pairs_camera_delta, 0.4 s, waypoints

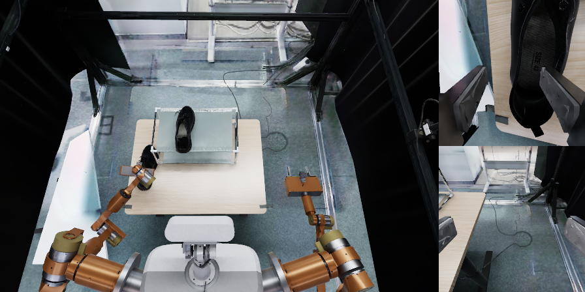R 401 119 1261, -1 -72 70, 100 -2 0, 84. L -434 149 1311, -29 18 94, 95 14 27, 38. Camera 1414, 1 -38 -92

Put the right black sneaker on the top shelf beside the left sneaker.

R: position x=+1 y=-2 z=+0 | L: position x=-18 y=+14 z=+64 rotation rx=-0.4 ry=-0.4 rz=+0.1 grip=-1
